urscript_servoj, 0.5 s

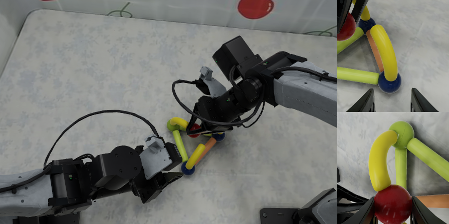R joints 33 91 57 -45 -36 21, 199 -60 90, -18 58 -79, 21 -77 -61, 35. L joints -71 72 20 17 -1 -10, 112 -8 76, 28 -78 -56, -89 -43 14, 36. Camera -20 -1 678, 41 1 -91, 1 -100 -1
servoj([0.5846, 1.5812, 0.9992, -0.7812, -0.6267, 0.3748]) # right
rq_move(165) # right
servoj([-1.2407, 1.2519, 0.3530, 0.2991, -0.0119, -0.1829]) # left
rq_move(162) # left

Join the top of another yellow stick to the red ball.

servoj([0.5807, 1.5828, 1.0024, -0.7782, -0.6308, 0.3724]) # right
rq_move(195) # right
servoj([-1.3553, 1.2554, 0.3749, 0.2927, -0.2307, -0.3674]) # left
rq_move(160) # left
